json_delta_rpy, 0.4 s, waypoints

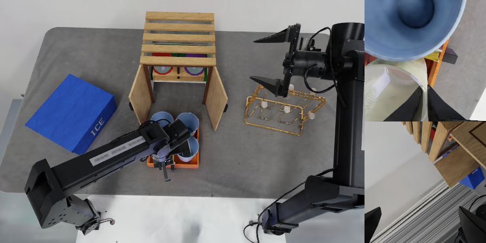R 373 -179 394, 31 90 -30, -60 -6 -80, 86. L 199 67 89, 7 0 -100, -97 -25 -7, 5. Camera 1 1 855, 40 0 -92, 2 -100 1

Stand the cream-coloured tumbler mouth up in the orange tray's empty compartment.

{"right": {"position": {"x": 0.1, "y": -0.1, "z": 0.1}, "rotation": {"roll": 0.1, "pitch": 0.0, "yaw": 0.0}}, "left": {"position": {"x": 1.5, "y": -0.9, "z": -0.4}, "rotation": {"roll": -0.5, "pitch": -0.5, "yaw": 0.0}, "grip": 0.17}}
